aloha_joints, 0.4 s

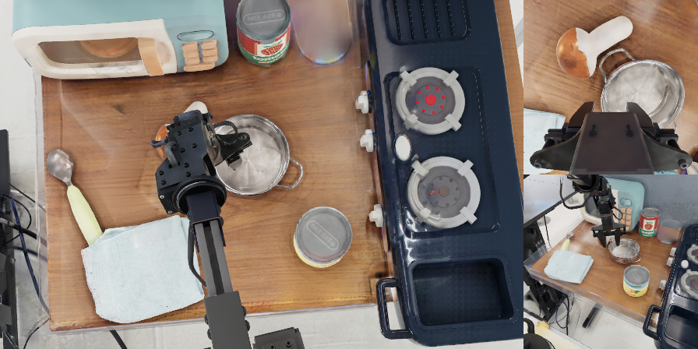R joints 10 24 8 -8 54 -12, 359 43 55, 6 -10 -99, 42 -90 12, 35. Camera 151 2 992, 20 -1 -98, -6 -100 0
[0.175, 0.420, 0.147, -0.146, 0.949, -0.208, 0.62]

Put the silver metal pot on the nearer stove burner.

[0.174, 0.443, 0.165, -0.154, 0.917, -0.199, 0.61]
